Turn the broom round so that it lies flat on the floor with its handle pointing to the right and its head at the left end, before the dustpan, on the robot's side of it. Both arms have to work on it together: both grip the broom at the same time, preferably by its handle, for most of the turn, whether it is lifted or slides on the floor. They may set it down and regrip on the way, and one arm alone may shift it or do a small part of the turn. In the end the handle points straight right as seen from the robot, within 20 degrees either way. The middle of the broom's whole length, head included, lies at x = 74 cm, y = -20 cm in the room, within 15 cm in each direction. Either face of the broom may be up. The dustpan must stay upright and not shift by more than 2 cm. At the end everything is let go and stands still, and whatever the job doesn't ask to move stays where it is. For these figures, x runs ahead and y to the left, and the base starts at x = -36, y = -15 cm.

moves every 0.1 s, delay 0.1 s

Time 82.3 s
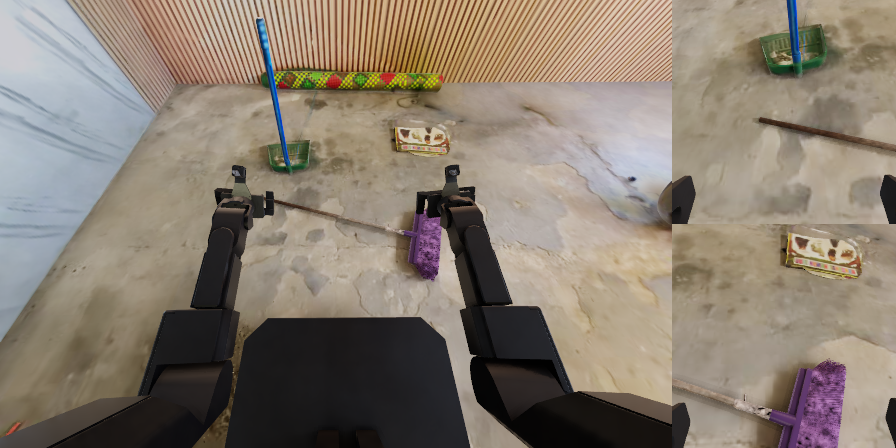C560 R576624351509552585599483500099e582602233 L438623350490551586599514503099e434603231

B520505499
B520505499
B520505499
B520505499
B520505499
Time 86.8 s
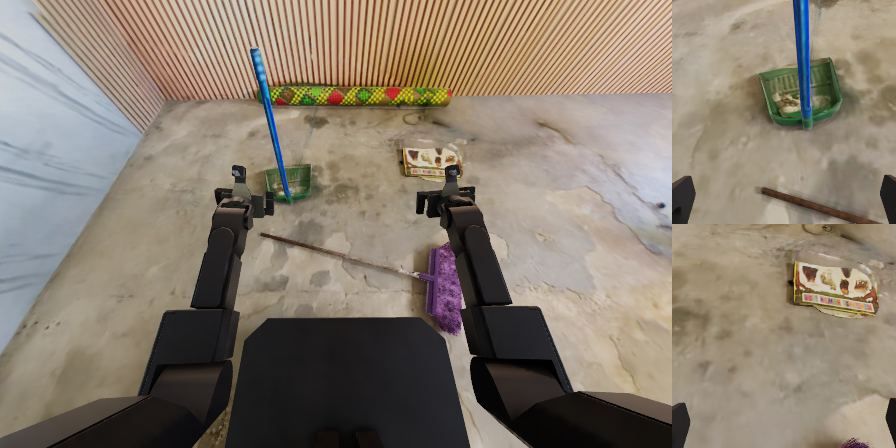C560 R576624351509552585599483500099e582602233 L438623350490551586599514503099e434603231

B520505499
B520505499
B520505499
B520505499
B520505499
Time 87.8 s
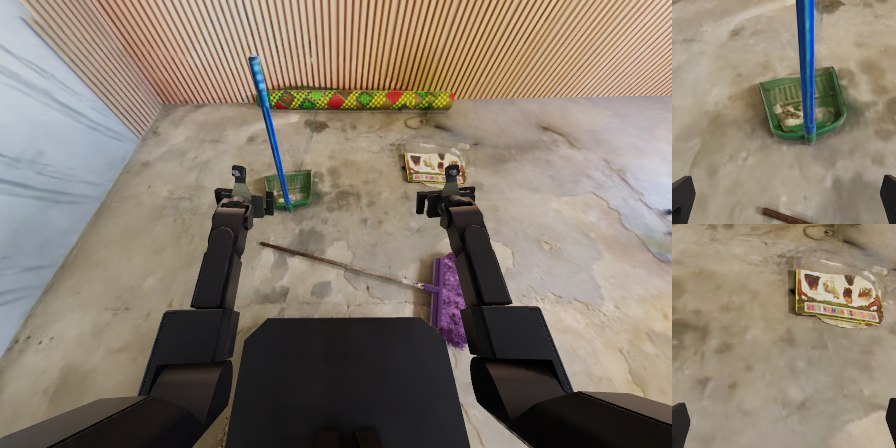C560 R576624351509552585599483500099e582602233 L438623350490551586599514503099e434603231

B520505499
B520505499
B520505500
B520505499
B520505499
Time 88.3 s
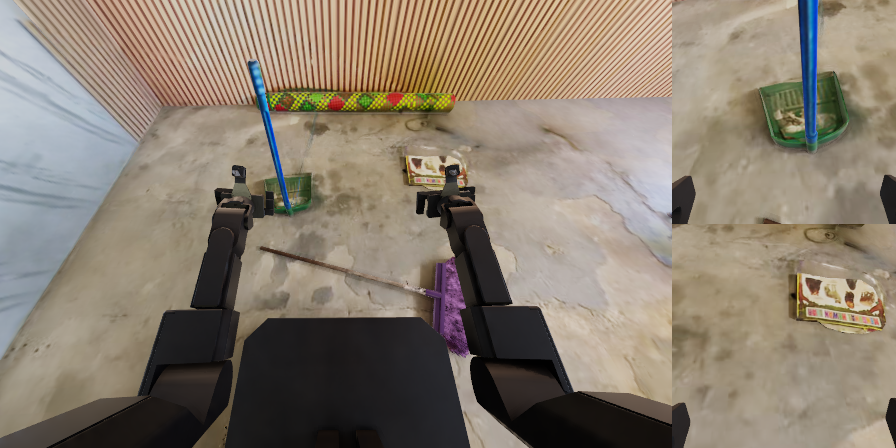C560 R576624351509552585599483500099e582602233 L438623350490551586599514503099e434603231

B520505499
B520505499
B519505499
B519505499
B519505499
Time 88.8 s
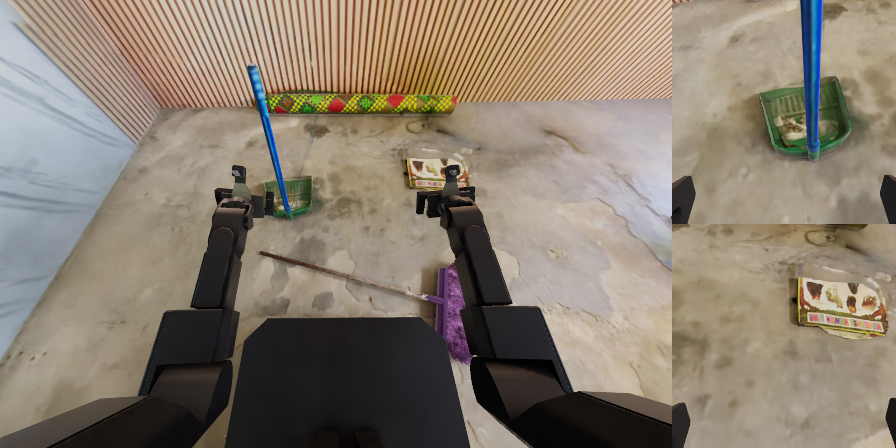C560 R576624351509552585599483500099e582602233 L438623350490551586599514503099e434603231

B520505499
B520505499
B520505499
B520505499
B515504499
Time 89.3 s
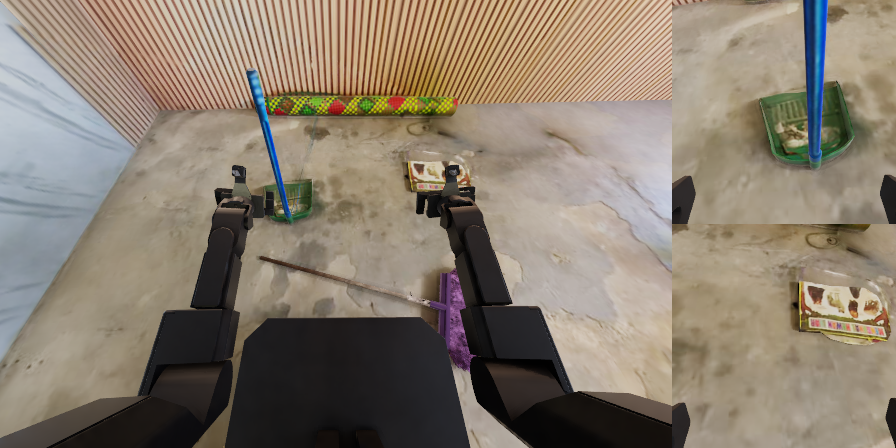C560 R576624351509552585599483500099e582602232 L438623350490551586599514503099e434603231

B510503500
B505502500
hold
hold
hold
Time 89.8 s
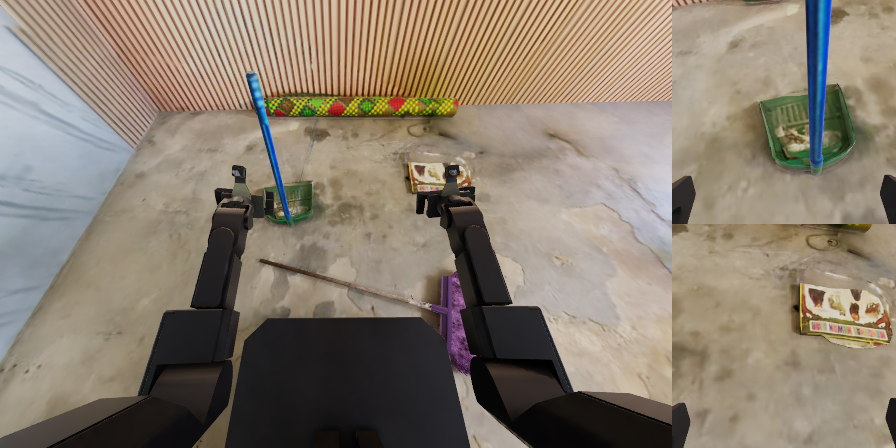C560 R576624351509552585599483500099e583602232 L438623350490551586599514503099e434603230

R502500495501495502470 L497503488501501495471
R504501491501491504470 L494506476502501490471
R514502485501490503484 L487511464502501489484
R518501484502489503500 L484511462502501489500
R516499486502490502500 L482507467502501491500
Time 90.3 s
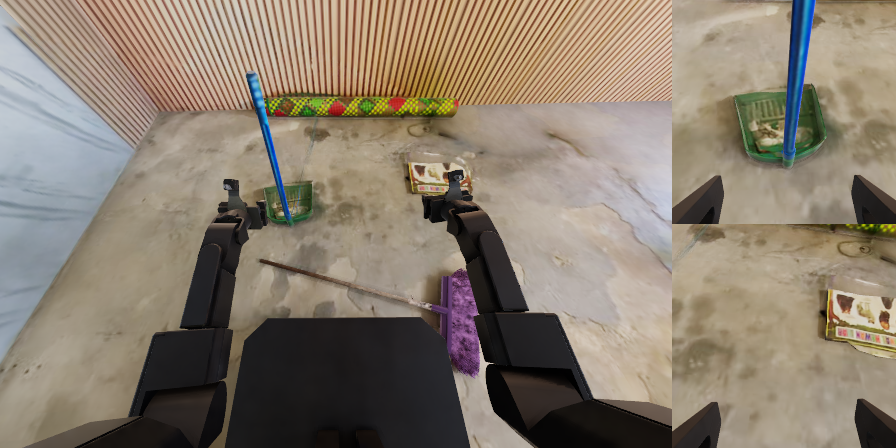C560 R575624347490549586598491517069e590600229 L438627339503549587600495500068e432603220

R514500486501490502500 L485506468502502490500
R511501485501488503500 L485508467501502488500
R514504486500490501500 L485510469500501491500
R516507486499490501500 L485512470499501491500
R511506484499487503500 L488513469498502486500
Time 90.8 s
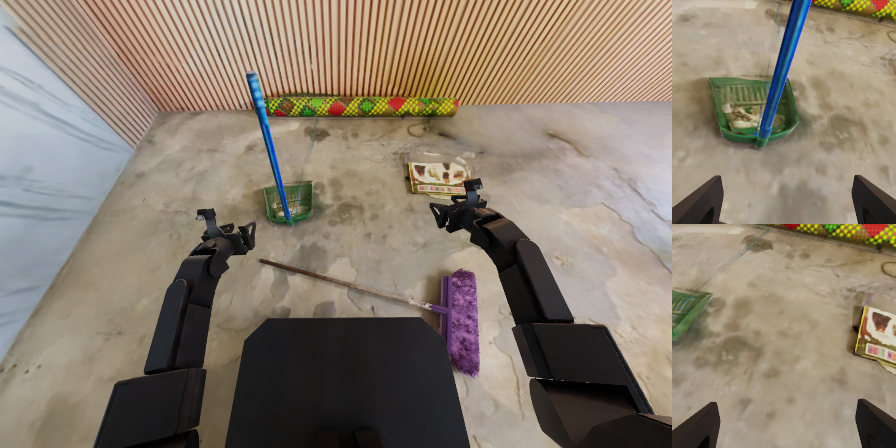C560 R577623341467544584592496538069e602594225 L435629324518542589596471494068e428600205

R513507487498491501500 L485516474497501492500
R512509486498490500500 L484522472495501491500
R503506483498486502500 L489521471495503486500
R506508483496485500500 L485529469492502487500
R505506485495484500500 L485532470489501486500
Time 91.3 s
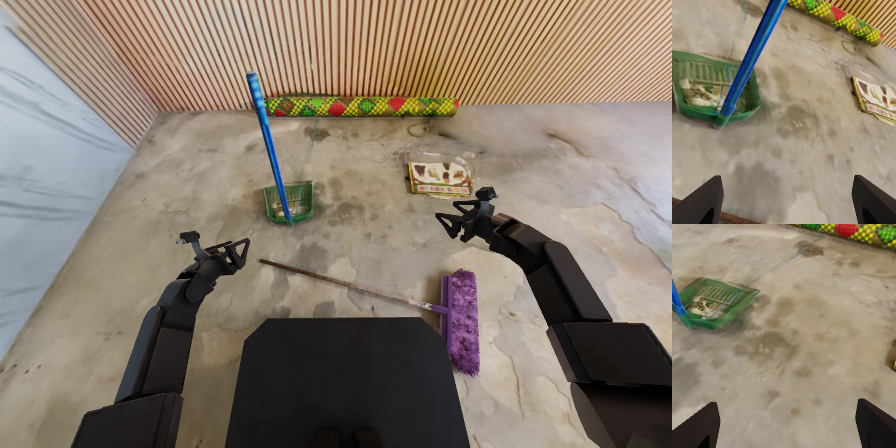C560 R579624333446544572580500560069e613588226 L431636311533540586585448491068e423596197

R500506486494484499500 L491532477488501486500
R499502491495485498500 L492532481488500487500
R495503490493485498500 L495533486487500487500
R493504490492485497500 L497533491486500488500
R490504491491485496500 L500532498485500489500
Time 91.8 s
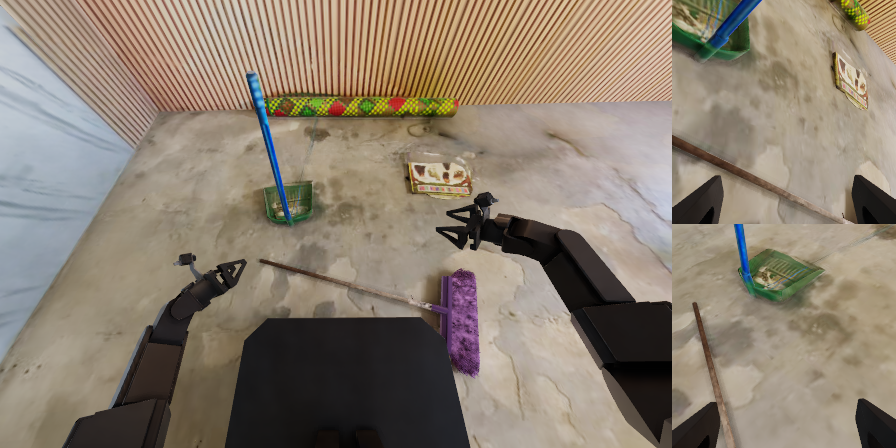C560 R573626325428551547558508581069e620581233 L430651301546547576568427504068e420595198

R489503492490486496500 L502529505485499489500
R486503493490486495500 L503529507484499490500
R485505493489486494500 L505531508483499491500
R483504494489486494500 L509529512483498492500
R481505494489486494500 L512528515482497493500
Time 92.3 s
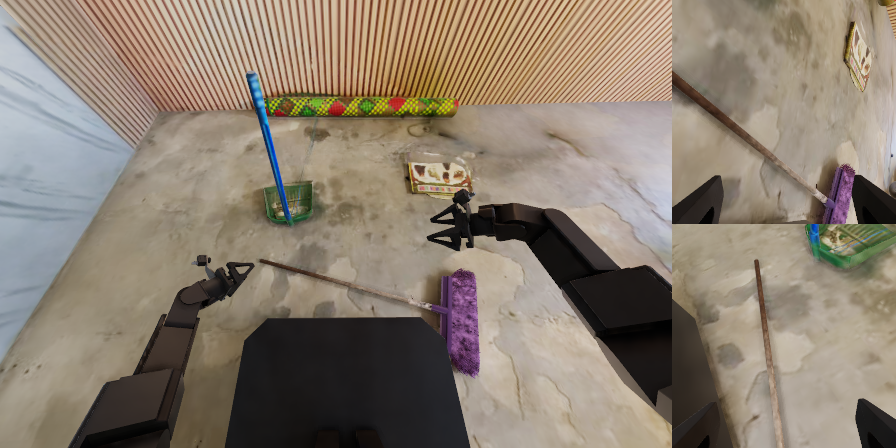C560 R564628320425564515536521591069e620577247 L431666304553559561555421528068e420597210

R477506494488486494500 L516526517482496493500
R475507494488487494500 L521526518482496493500
R470507495489487494500 L522524518482497495500
R467508494489487494500 L521523518482497497500
R468508495489488494500 L522520519482496499500
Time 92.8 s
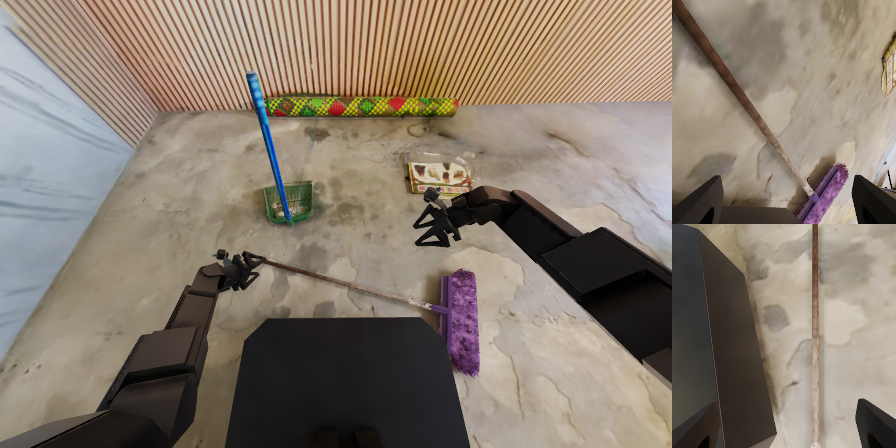C560 R552630316433572484517537591069e616573263 L437678312555572543545432557068e424599228

R470508496490489494500 L523518519482495500500
R471508496491490493500 L525514519483495501500
R471508497492491493500 L525513518483496502500
R475519497495493494500 L523517514486496502500
R479529498497495496500e471505520 L519522511489497503500
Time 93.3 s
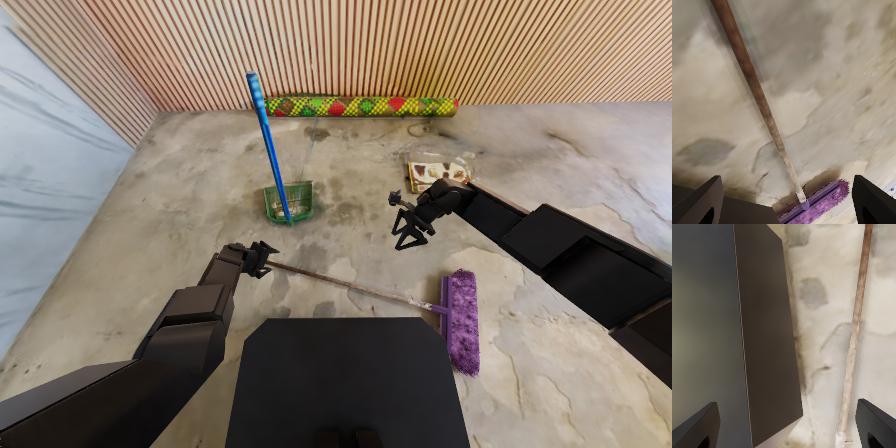C560 R539634314447576463507547588069e605572276 L446685322548584525540453579068e430597249

R484536497496497495500e469506518 L517527504487497503500
R493525500497498495500 L514521497489498501500
R489523501498499497500 L515512496489497502500
R494516501500499497500 L510512496493498502500
R493506501 L511514490495501499500e505509503
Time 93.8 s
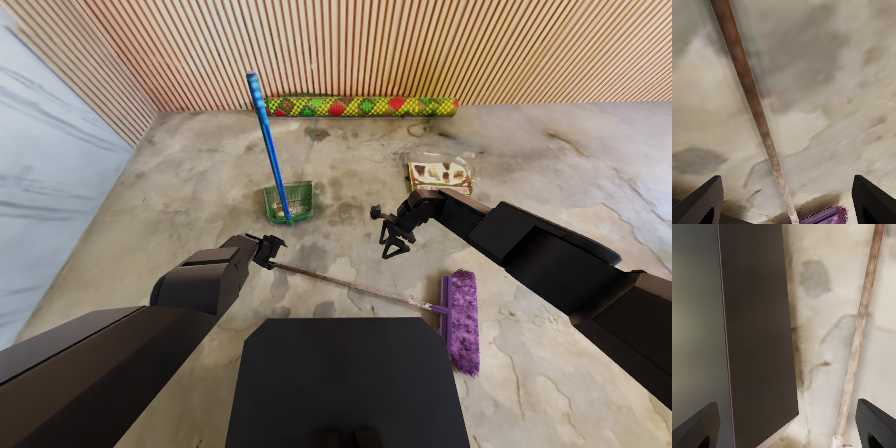C560 R535648313453578458508551586069e595575281 L450692326542589516537467587068e434590268

R496501500 L506514494e502502511
R495519498500498498500 L508511503497499503500
R498519498 L507513494492498502500
R497511499 L511507505
R494503500 L508509503
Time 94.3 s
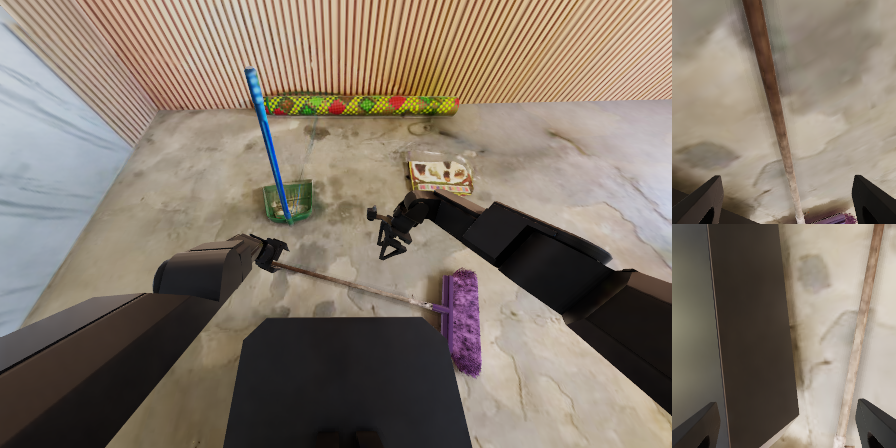C560 R534648312455579458508551586069e593575282 L451693324540591511537473589068e435587273

R496502500 L505511501
R493516499501498498500 L509507503496498502500
R496516499 L509507503496498502500
R495508499 L512506507
R494502499e503505504 L508509503
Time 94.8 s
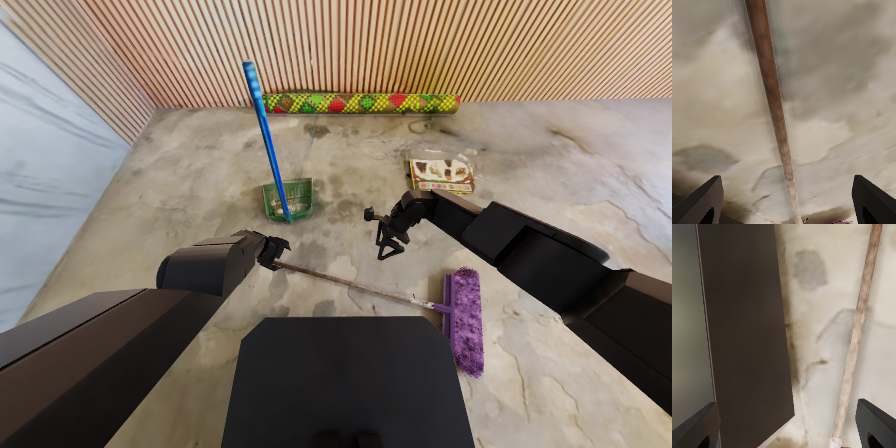C560 R532648312457580458508550586069e592575282 L453692325538592509536476590068e436586275

R495501499e505503504 L504512500
R501503501 L505511500
R501518502502499497500 L509506504496498503500
R501518500501500497500 L508506505496498503500
R498509499 L511504509
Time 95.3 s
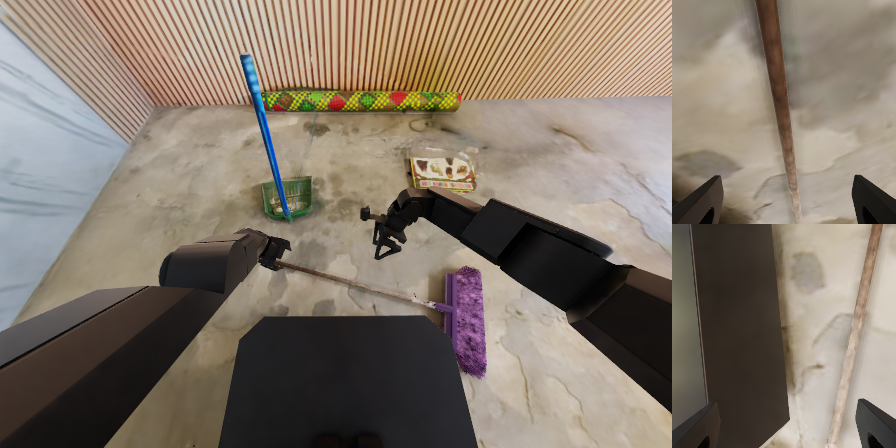C560 R531648312459581459508549587069e592574284 L454692325535594505535482592068e437585277

R495503499 L504509503
R492516498500499498500 L504507501496498503500
R493516497 L504507501496498503500
R494509497 L509506507
R494502498 L505508505e502513498
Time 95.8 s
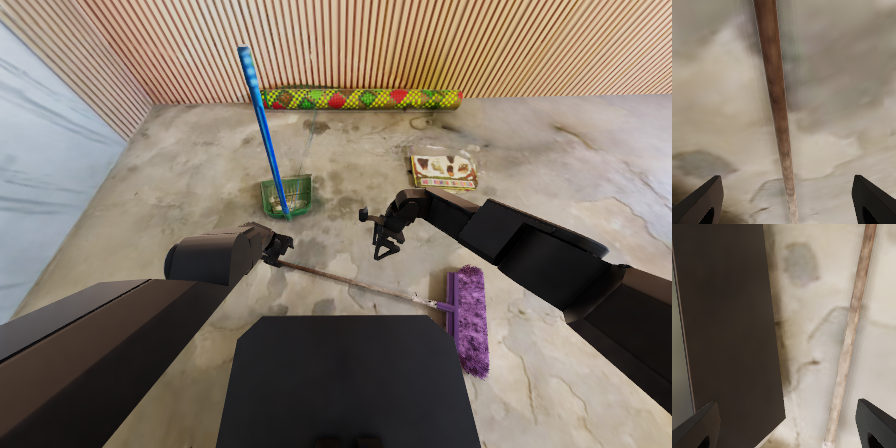C560 R530648312461582458509548587069e591574284 L456691326533595503534485593068e440584279

R495501498 L502509501e501513496
R494517498501499499500 L506503506497498503500
R497517498e497508504 L506504504497498503500
R497509498e501506504 L509506507
R497503498 L504507506
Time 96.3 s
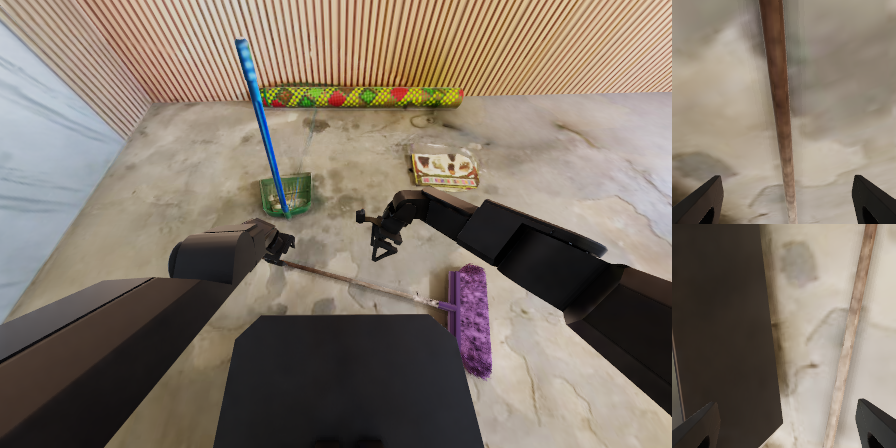C560 R528649311462583458509548587069e591574284 L457690326530595500533490594068e441583280

R497497503 L500508504
R500501503 L501506504
R499517501503500496500 L505501506497497503500
R500516500502501496500 L506502506496498503500
R496506497 L510504510
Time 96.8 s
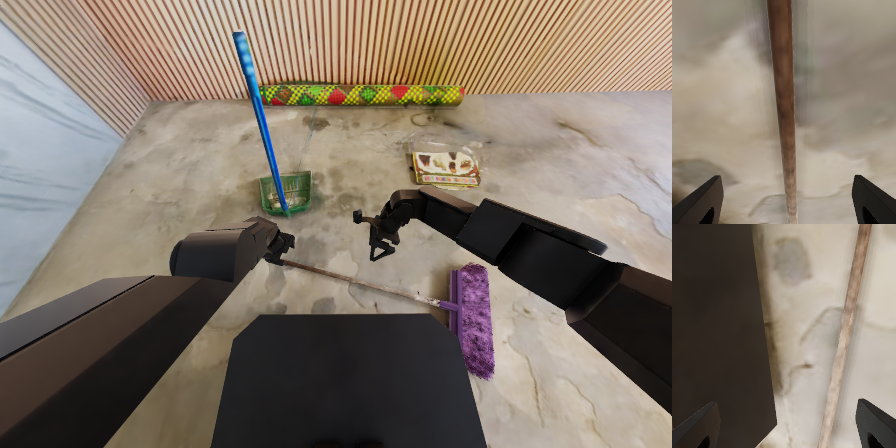C560 R527649312465585461511545589069e591573284 L457688327526596497531494595068e442583281

R496503498 L505511504e503514499
R496519498501500498500 L505509500497497503500e506512502
R498520498501500497500 L505507504498497503500
R498512497 L510508506
R494505496 L505511505
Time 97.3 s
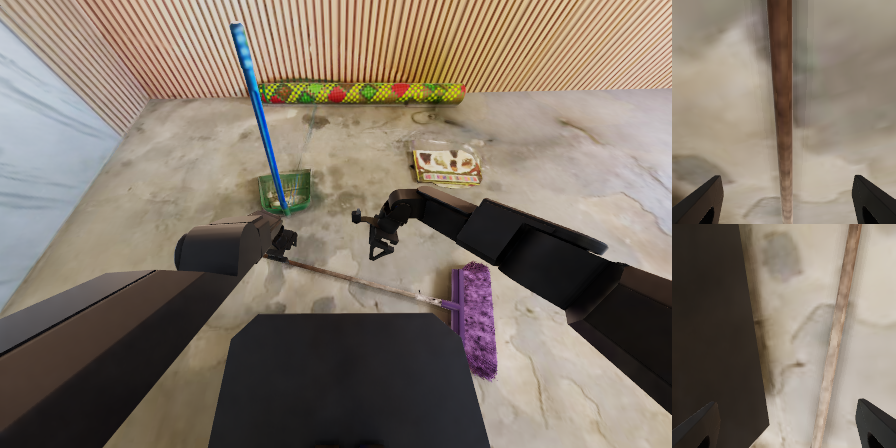C560 R527648313467587462512543589069e591573284 L459687326524597494529498596068e444581283

R491517495501499499500 L506502507497498503500
R491517496 L506502507497498503500
R494512494 L510505512e505511503
R492506495 L505512502e502516498
R493505495 L500514501
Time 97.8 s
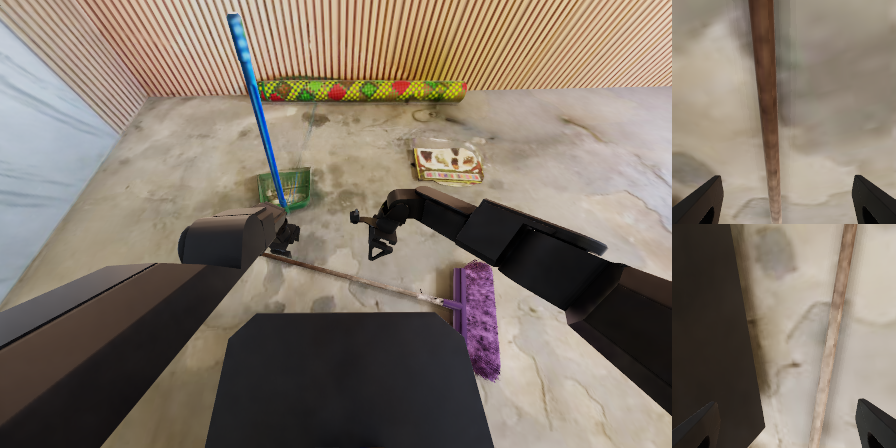C560 R526648312468588464512542590069e591573284 L460683331522597494527500596068e445580285

R495507496500500500500e503507504 L501514498
R493522495503500498500e498512503 L505516499501499500500
R501521496502499496500 L505516499
R500508499 L506516497
R498503499 L504516497
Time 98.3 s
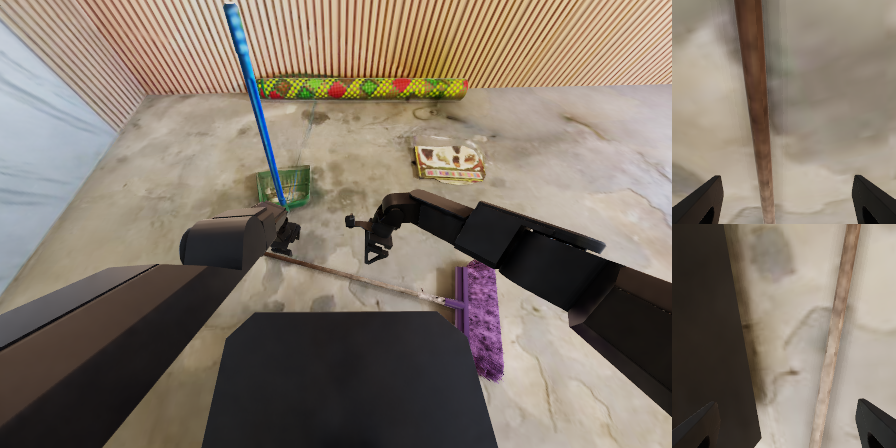C560 R524650310470589465513540591069e591573285 L461683331522598495527499596068e446580285

R496516499503501498500 L507515499501500500500
R500517500503501497500 L507516499
R500509497 L507515498
R498505497 L503515497
R499503498 L501515497
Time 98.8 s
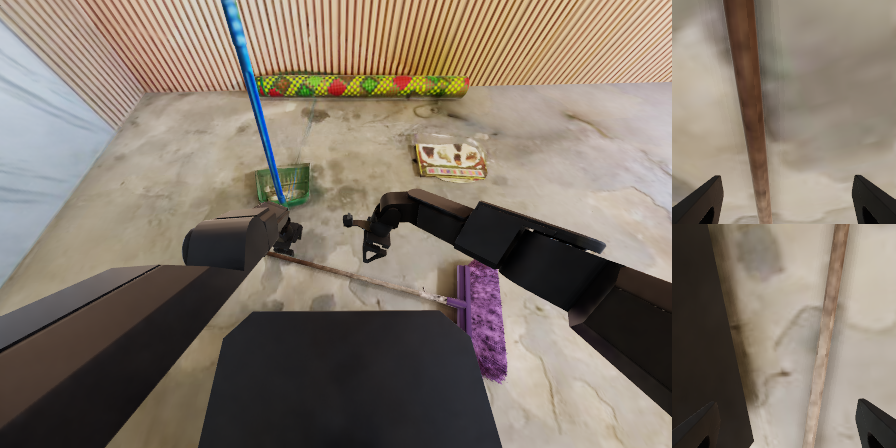C560 R523649311472591468513537592069e591573285 L463683331521598496527498596068e447581285

R499518498502501497500 L506515499501500500500
R501517499502501497500 L506515499
R499511494 L506515498
R497505495 L503515498
R497506497500500500500 L502515499
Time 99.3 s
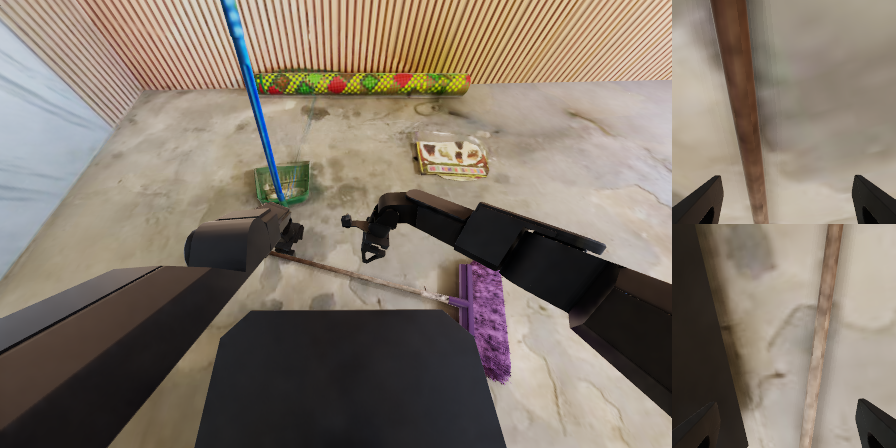C560 R522649311474592470515534593069e591574284 L464684332521598497527497596068e448582283

R499521497504501497500 L504514503504500500500
R499536496507502494500 L506513508509500499500e506524481
R495541489505502493500 L508512507510500499500e507524477
R491528489502501496500 L508508505507498499500
R487524493503501496500 L511498493503500500500
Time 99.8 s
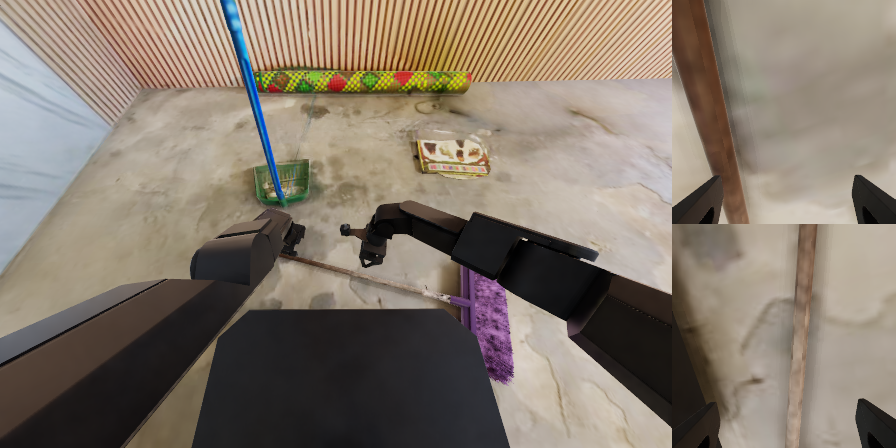C560 R523660310481596480520524595069e588577282 L466688333521598507527487595068e450589274

R491530497507502493500 L517494482503500499500
R491536491505502493500 L522494481507501500500
R491528487502501495500 L517496483504501501500
R493523491503501496500 L509493498505501501500
R495520497504502496500 L504490507505501501500
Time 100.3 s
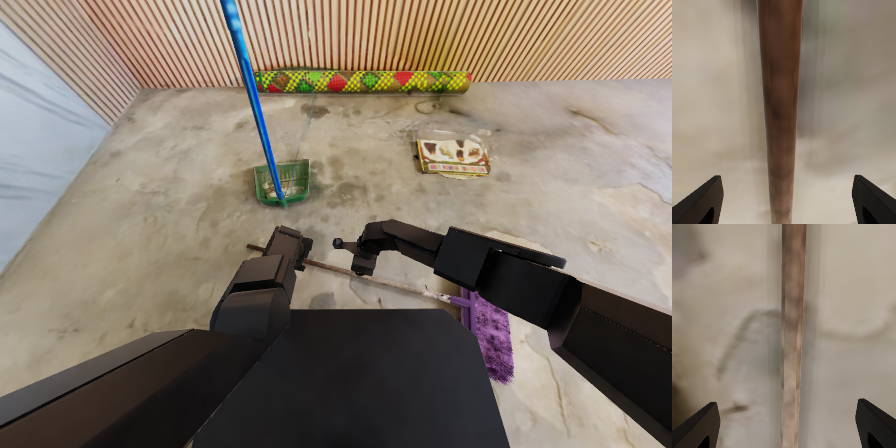C560 R521673310490599493524509597069e581582280 L473687322522597509525485596068e456599258

R495520493502502495500 L505494500503501501500
R492517492502501496500 L508499494
R492513494501501498500 L508504488e498504491
R494510495501501498500 L505502492e495503494
R496510496501501497500 L498500497501502502500
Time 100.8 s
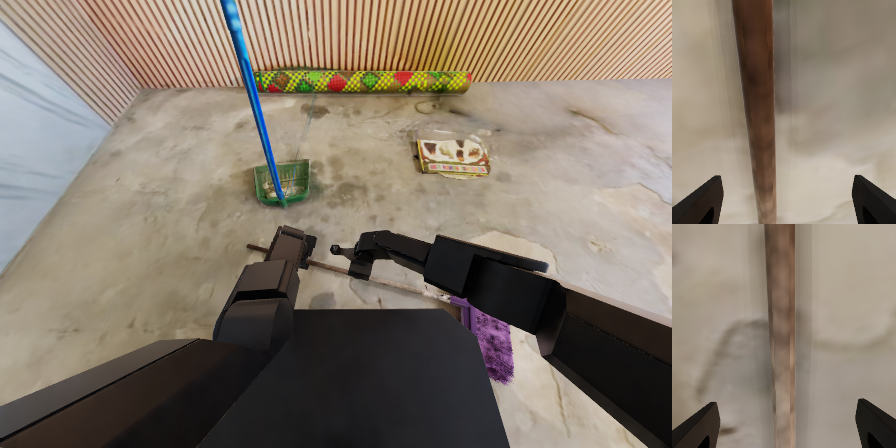C560 R521680310495600498527503596069e576585279 L478684322524596512526482595068e458600255

R494509494501501498500 L495500498
R493509494 L496502496
R492509494501500499500 L498502494
R494507496 L498502496
R493504495 L496502498
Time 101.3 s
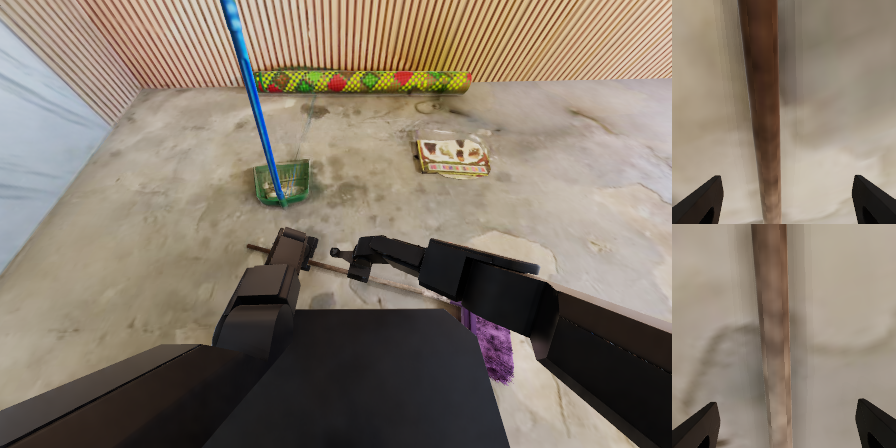C560 R521683309497600501528500596069e574586278 L478684321523596513526481595068e458601253

R494502496 L496501499e493501500
R495501496 L496501498
R494500496 L493501499
R494501496 L489503499
R493501497 L494502499
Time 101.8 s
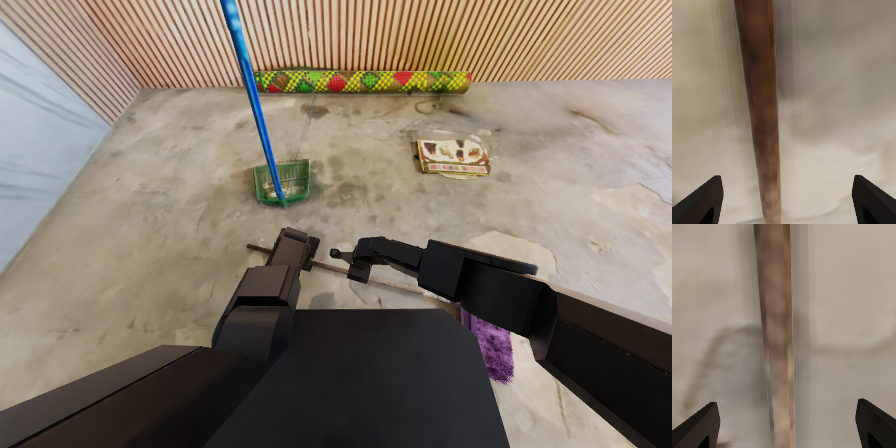C560 R520684309497600501528500596069e573586278 L478684321522597513527481594068e457601253

R495500498 L498502498
hold
hold
hold
hold
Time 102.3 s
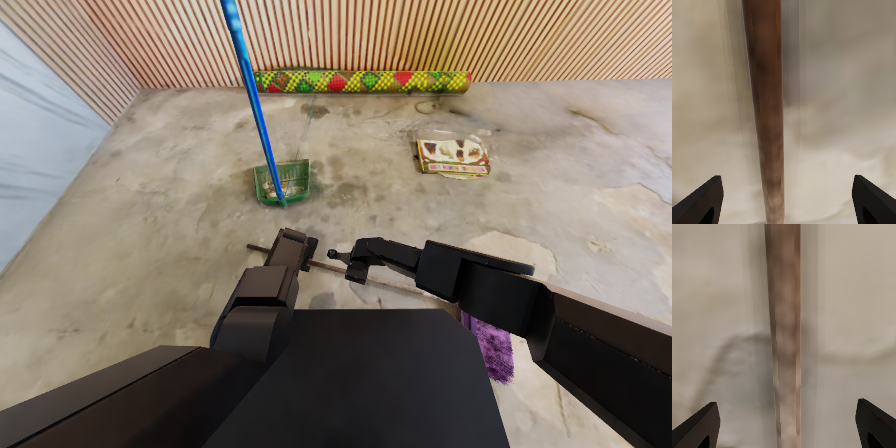C560 R519684308497600501528500596069e571586278 L478684321522597513527481595068e456601253

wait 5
R501512501500500501481 L499512500499500500481
R500523502500500502481 L499523501499500499481
R503527501500500499491 L498529495496499499490
R500524502 L497523501497499499500
R500517502 L499515502
